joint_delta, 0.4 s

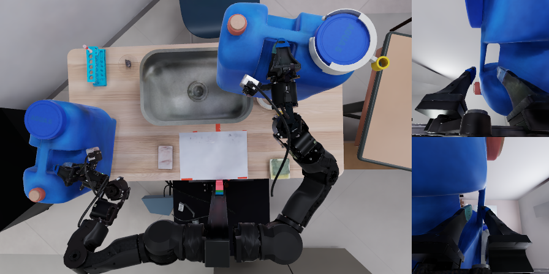R joints 82 33 -48 85 -12 38 -42, 505 -147 559, 100 5 -4, 4 -1 100, 16. L joints -35 -105 74 116 5 40 84, 203 503 367, 37 93 -4, -1 -4 -100, 42. Camera 304 0 1214, -2 5 -100, -3 -100 -4

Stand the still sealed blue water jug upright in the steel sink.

R560431440510548465433484 L500500500500500500500501
